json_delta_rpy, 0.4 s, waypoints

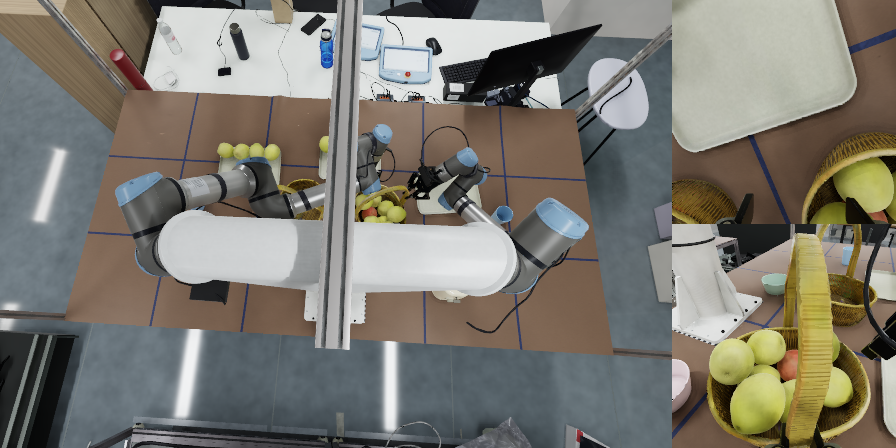R 410 -291 152, -28 65 -71, 92 40 1, 22. L 485 -88 122, -22 20 -96, -37 -92 -11, 87. Camera -171 -12 1587, 29 2 -96, 5 -100 0

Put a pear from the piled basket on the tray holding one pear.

{"right": {"position": {"x": 0.2, "y": 0.1, "z": 0.0}, "grip": 0.00}, "left": {"position": {"x": -75.7, "y": -35.4, "z": 27.2}, "rotation": {"roll": -0.1, "pitch": 5.1, "yaw": -10.0}, "grip": 1.00}}
